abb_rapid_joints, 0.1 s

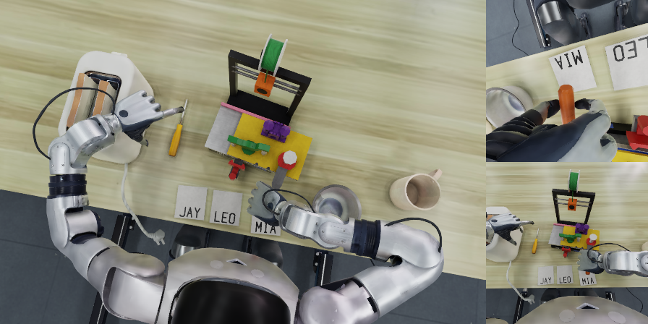R joints -66 -65 90 -48 -34 7 33, 161 -52 97, -8 -25 -97, 24 94 -26, 17, tips -5 81 132, -3 111 131, -11 81 86, -26 81 86, -39 85 77. L joints -17 58 5 19 28 -55 -36, 296 222 144, -1 -24 -97, 79 -60 14, 91, tips -8 43 135, -11 156 125, 12 82 88, 27 82 88, 40 86 80. Camera 132 14 819, 17 1 -98, 19 -98 2
T_ROB_R: MoveAbsJ [-66.3,-64.6,89.6,-47.6,-34.1,6.6,32.8], vmax, fine, tool0;
T_ROB_R: g_MoveTo 16.8;
T_ROB_R: Set_thumb [-5.5,80.6,131.9];
T_ROB_R: Set_index [-2.7,111.0,131.2];
T_ROB_R: Set_middle [-11.5,80.6,86.4];
T_ROB_R: Set_ring [-26.4,81.4,85.8];
T_ROB_R: Set_little [-39.3,84.8,76.7];
T_ROB_L: MoveAbsJ [-17.1,57.9,4.9,19.3,28.1,-55.5,-35.7], vmax, fine, tool0;
T_ROB_L: g_MoveTo 91.0;
T_ROB_L: Set_thumb [-8.1,43.2,135.1];
T_ROB_L: Set_index [-10.9,156.5,124.9];
T_ROB_L: Set_middle [11.7,81.8,88.1];
T_ROB_L: Set_ring [26.8,82.0,88.2];
T_ROB_L: Set_little [40.1,85.9,79.5];

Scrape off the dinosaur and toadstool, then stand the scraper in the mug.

T_ROB_R: MoveAbsJ [-65.5,-64.9,90.3,-47.6,-33.8,6.6,33.0], vmax, fine, tool0;
T_ROB_R: g_MoveTo 0.0;
T_ROB_R: Set_thumb [-5.4,80.3,132.0];
